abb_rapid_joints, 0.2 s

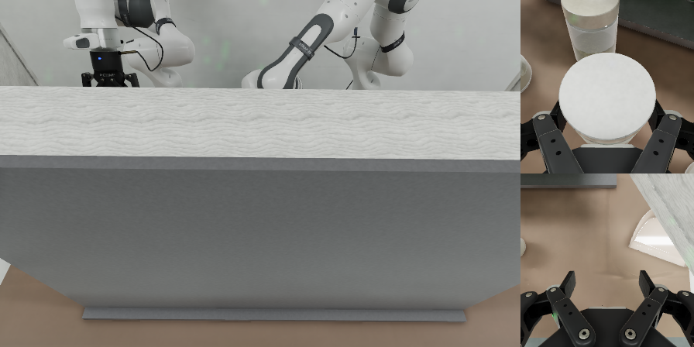R joints 9 -59 -16 -158 -16 128 6, 374 -447 273, 47 0 -88, 0 -100 0, 87. L joints -30 11 -27 -126 74 119 -129, 484 61 95, 72 35 -60, 44 -90 1, 76. Camera 1055 -30 879, -60 0 -80, -1 100 1
T_ROB_R: MoveAbsJ [9.4,-59.5,-16.0,-158.3,-16.0,127.8,6.1], vmax, fine, tool0;
T_ROB_R: g_MoveTo 86.6;
T_ROB_L: MoveAbsJ [-30.5,10.5,-26.6,-125.9,74.1,119.5,-129.0], vmax, fine, tool0;
T_ROB_L: g_MoveTo 76.5;

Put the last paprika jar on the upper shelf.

T_ROB_R: g_MoveTo 87.6;
T_ROB_L: MoveAbsJ [-28.3,3.5,-26.1,-125.0,68.4,122.0,-117.3], vmax, fine, tool0;
T_ROB_L: g_MoveTo 35.6;
